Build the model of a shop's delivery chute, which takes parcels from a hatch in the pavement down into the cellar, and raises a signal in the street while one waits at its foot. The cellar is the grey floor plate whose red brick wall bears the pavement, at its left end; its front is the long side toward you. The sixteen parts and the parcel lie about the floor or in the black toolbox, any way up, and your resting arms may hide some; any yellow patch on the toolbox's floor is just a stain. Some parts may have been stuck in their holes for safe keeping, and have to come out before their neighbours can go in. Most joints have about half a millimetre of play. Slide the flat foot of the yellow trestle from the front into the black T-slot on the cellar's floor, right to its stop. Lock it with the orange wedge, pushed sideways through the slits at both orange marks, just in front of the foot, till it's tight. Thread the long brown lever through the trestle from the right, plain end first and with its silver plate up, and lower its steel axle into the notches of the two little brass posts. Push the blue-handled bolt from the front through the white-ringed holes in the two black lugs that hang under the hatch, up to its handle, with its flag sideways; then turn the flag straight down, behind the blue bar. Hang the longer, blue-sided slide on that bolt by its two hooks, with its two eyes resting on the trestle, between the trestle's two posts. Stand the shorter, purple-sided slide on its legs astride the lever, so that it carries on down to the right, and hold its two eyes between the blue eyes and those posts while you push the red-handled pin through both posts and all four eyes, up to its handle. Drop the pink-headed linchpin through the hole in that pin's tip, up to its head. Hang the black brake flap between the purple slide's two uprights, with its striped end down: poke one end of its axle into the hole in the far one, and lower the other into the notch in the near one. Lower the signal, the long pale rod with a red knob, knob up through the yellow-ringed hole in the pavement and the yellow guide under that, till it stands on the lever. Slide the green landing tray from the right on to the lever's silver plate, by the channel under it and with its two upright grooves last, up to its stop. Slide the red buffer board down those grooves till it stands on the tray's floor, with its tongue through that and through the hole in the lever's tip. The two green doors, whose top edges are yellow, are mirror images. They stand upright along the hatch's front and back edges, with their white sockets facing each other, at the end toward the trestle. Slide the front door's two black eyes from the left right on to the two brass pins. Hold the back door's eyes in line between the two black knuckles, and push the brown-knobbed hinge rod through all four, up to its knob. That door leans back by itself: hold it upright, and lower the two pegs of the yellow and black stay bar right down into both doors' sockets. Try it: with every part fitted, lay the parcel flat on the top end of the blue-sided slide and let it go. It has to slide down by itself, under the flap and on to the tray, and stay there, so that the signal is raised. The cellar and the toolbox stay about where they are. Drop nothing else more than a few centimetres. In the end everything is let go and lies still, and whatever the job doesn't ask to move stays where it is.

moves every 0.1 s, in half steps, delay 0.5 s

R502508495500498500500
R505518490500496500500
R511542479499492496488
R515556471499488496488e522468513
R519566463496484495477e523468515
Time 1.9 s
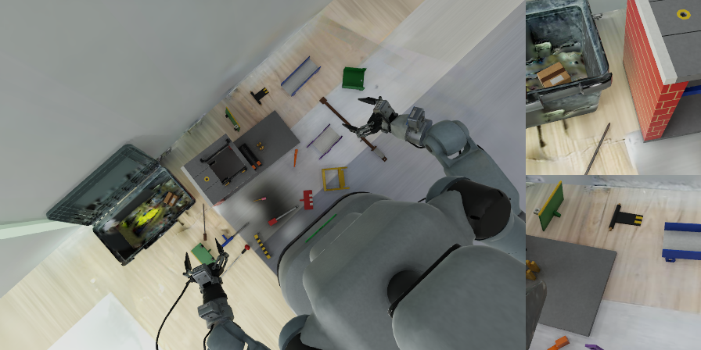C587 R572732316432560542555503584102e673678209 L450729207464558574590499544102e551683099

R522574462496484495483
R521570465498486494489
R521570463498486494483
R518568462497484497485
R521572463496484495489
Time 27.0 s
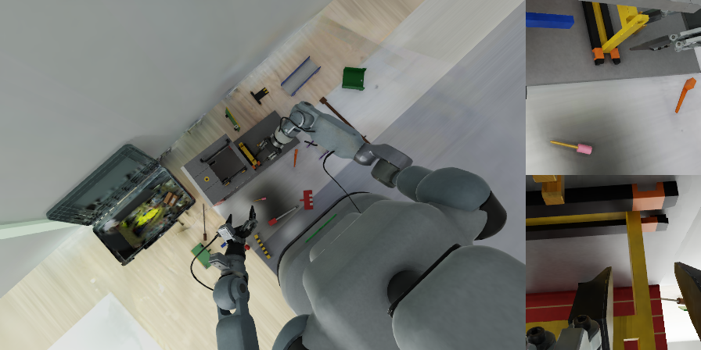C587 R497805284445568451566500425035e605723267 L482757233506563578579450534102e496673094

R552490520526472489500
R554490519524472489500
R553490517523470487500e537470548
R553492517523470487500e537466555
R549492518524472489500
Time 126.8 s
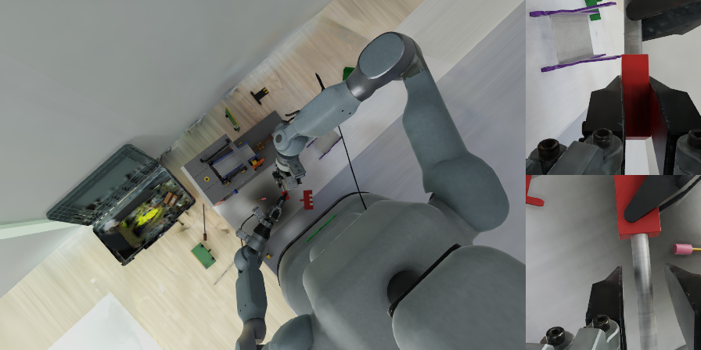C587 R522783253498589455407482469024e577653324 L525784247552509585520402499012e498709124

hold
R501494504
R500490506
R502474512
R504462516
R504452524499494503509
R509448524499488503509
R516456526499480504523
R521462522498474507519e531480508
R532478518496470508536e530492506
R531488510497466510527
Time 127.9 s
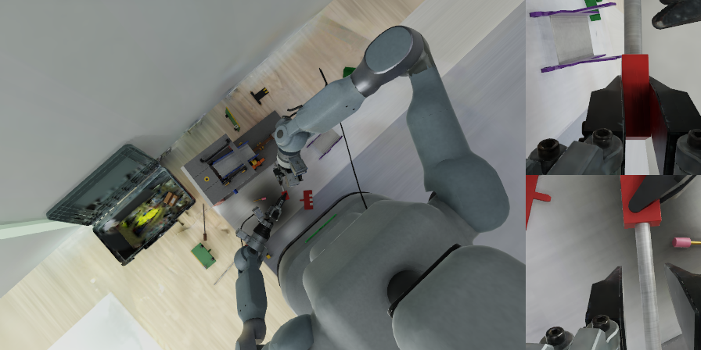C587 R523776257499589454408481466028e581648325 L525784247552509585520402499012e498709124

R532492507497464510535
R537494508495462508523
R538496510497464510523
R536498512497464510514
R544504510496466512510
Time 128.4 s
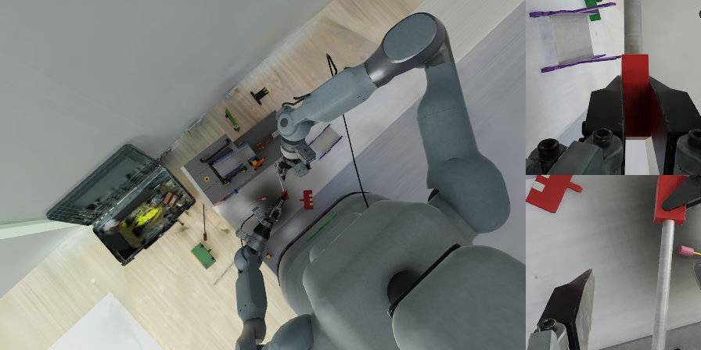C587 R529770262504588453420475446067e586643327 L525784247552509585520402499012e498709124

R546512511497468516500
R557524509499472520500
R560530506497474522500
R544520499496486512500e528490501
R539520503498486513500e515480501
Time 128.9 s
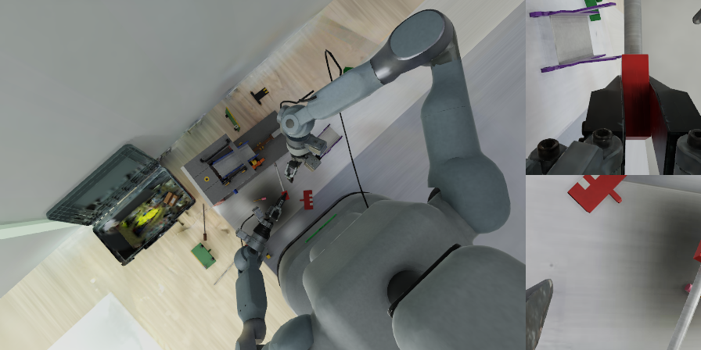C587 R538769266511588454445467423099e591643328 L525784247552509585520402499012e498709124

R545530524505476519500
R546526515500486513500
R538522512502484510500
R537524527505474515500e494474502
R540522534509468512500e475462503
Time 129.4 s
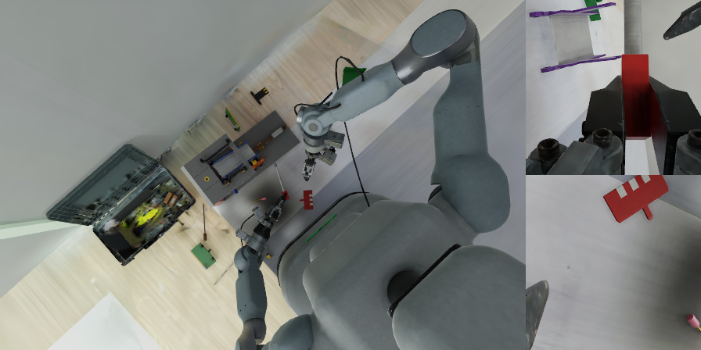C587 R548775270505590456469460414100e603645328 L525784247552509585520402499012e498709124

R538518546514466510500
R527514546514466510500
R528514541513466508500e472470499
R524514542514466510500e466468500
R529514545514466510500
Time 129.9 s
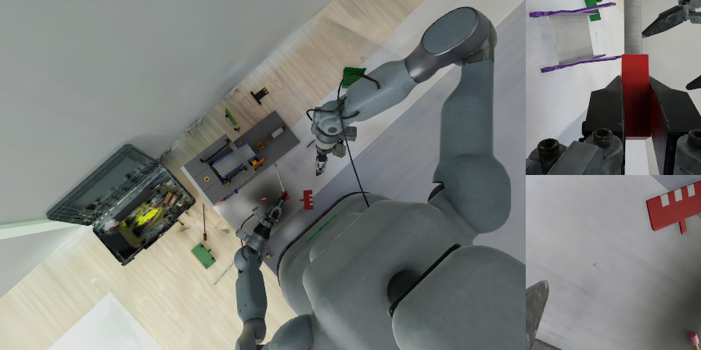C587 R559782277502592462494462408100e607641328 L525784247552509585520402499012e498709124

R531514544513466508500
R528514543513466508500
R526514542514466510500
R528514541512468509500
R519508523508480504500
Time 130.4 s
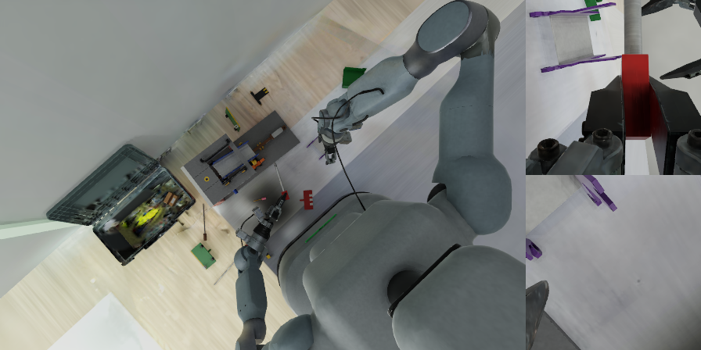C587 R564786289503597476527476407100e602634328 L525784247552509585520402499012e498709124

R515506524508484504500
R511508526508480505500
R515508524506482506500
R511506517506488504500
R509504518505492502500
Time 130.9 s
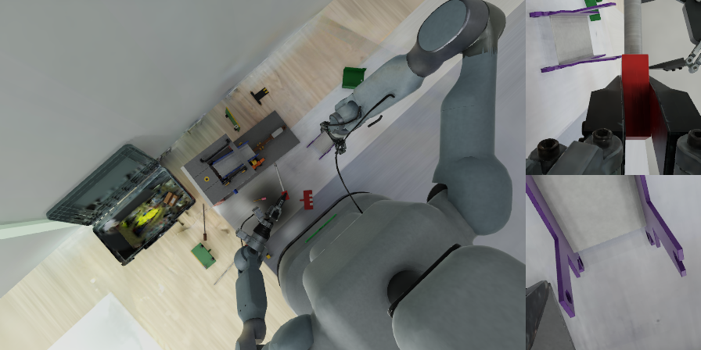C587 R570789300500599487554489417100e601632328 L525784247552509585520402499012e498709124

R507504514505492502500
R505504515505492502500
R507504512503492501500
R503504509503492501500
R504504511503494501500
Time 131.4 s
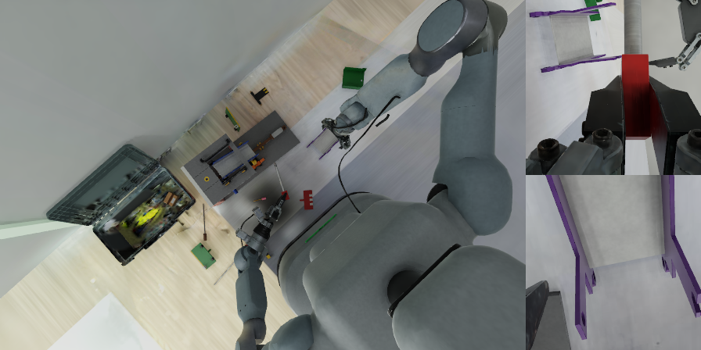C587 R573791304498600492564495423100e601631328 L525784247552509585520402499012e498709124

R504504511503494503500
R503502509
R504500505
hold
hold
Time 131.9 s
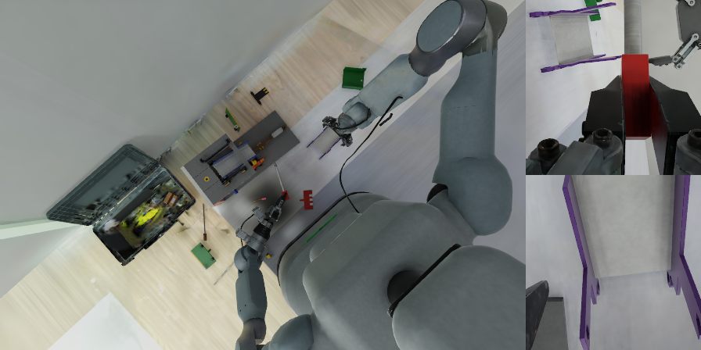C587 R574792307496600494569499428100e600631328 L525784247552509585520402499012e498709124

hold
hold
R498510501
R498520501
R497544497
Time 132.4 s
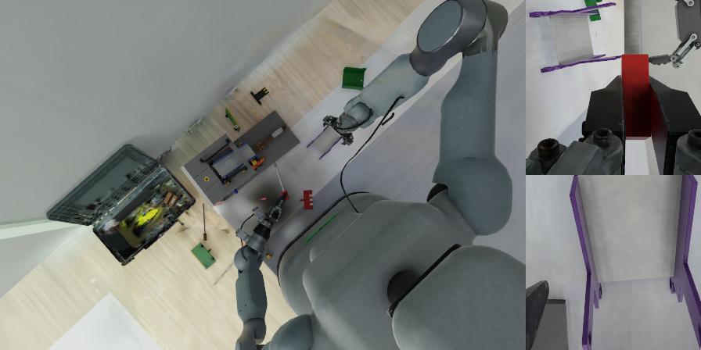C587 R574792308496600496570500429100e600632328 L525784247552509585520402499012e498709124

R496558495
R499544496
R499536496
R495536498500498500500
R497536497
R497528499
R497524499
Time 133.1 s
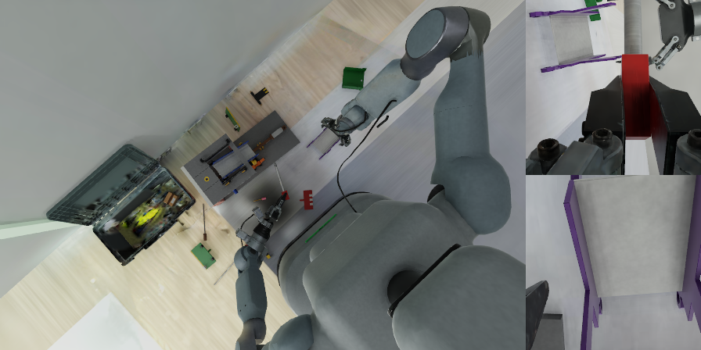C587 R574801308496600496571500429100e597638328 L525784247552509585520402499012e498709124

R497520497
R497516497
R495514498
R497514497
R497514497
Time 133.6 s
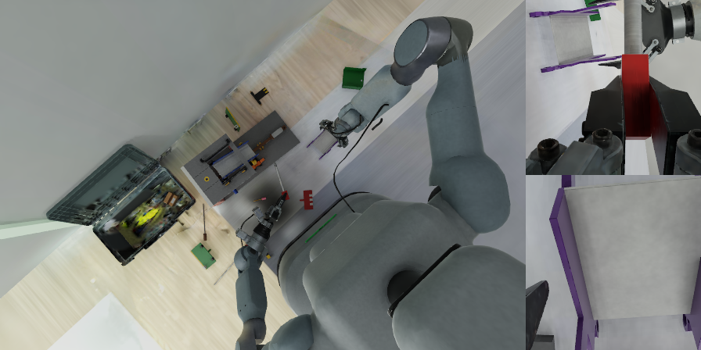C587 R574808308496600496571500430100e595645328 L525784247552509585520402499012e498709124

R497512497
R495508498
R497504497
R497502497
R497502497
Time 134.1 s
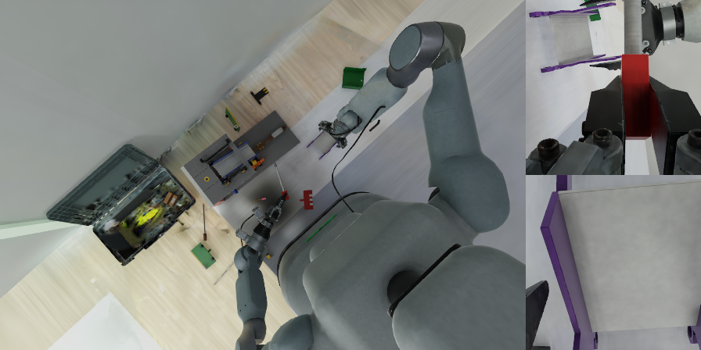C587 R574811307496600496571500430100e593648328 L525784247552509585520402499012e498709124

R497502497
R497502497
hold
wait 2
R499500498500500500460
R500500500500500500460
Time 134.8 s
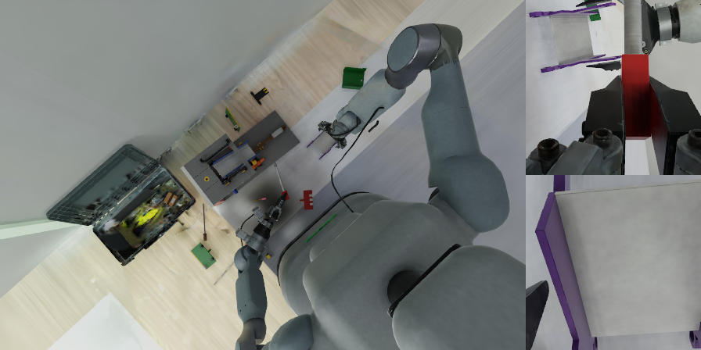C587 R574812307496600496571500430100e593649328 L525784247552509585520402499012e498709124

R500500500500500500460
R500500500500500500460
R500500500500500500460
R500500500500500500460
hold
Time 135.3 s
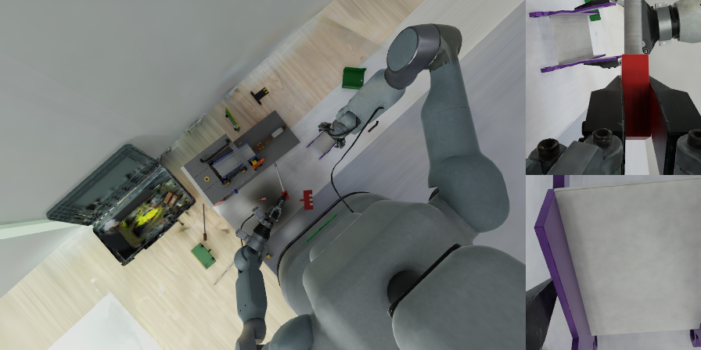C587 R573812307496600496571500430080e593649328 L525784247552509585520402499012e498709124

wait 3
R500496500 L496494501499500504490
R500492500 L493490505498498507490
R500476500 L483478511498496513490
R503464501 L477466513499496520490
R492456501499500503490 L464448519498496529490
R483450500496502508490 L460438525496494536490
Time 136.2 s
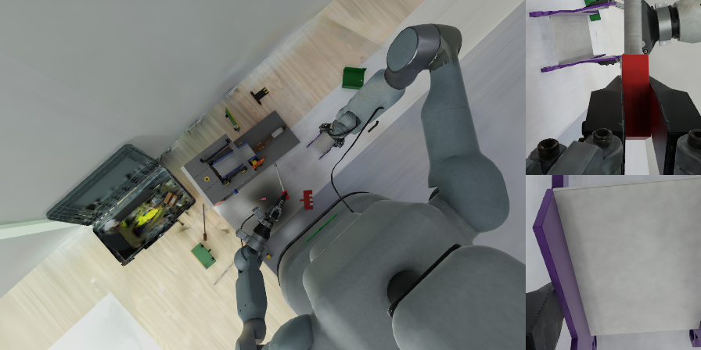C587 R573812307496600496571500430080e593648328 L525783247552510585521402499012e498708122

R465450504495502517490 L460428529497494537490
R455454506493502522490 L461426529497494537490
R441464507492502526490 L461430529498496537490
R432472507491502529490 L463432528498496535490e499476479
R452484509494502519490 L477452519498496524490e505488485
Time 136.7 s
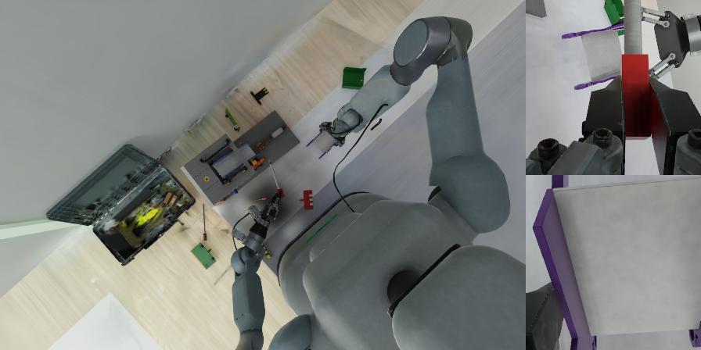C587 R571804307493600495571501429080e596643328 L517776251544524586541409505012e495702116

R450486514495504521490 L476452517499496522490
R435484509491504527490 L466454519496496529490
R450490509493502522490 L473454518498496524490
R450490509492502518490 L477454519498498524490
R440486505488502519490 L470456517496496529490
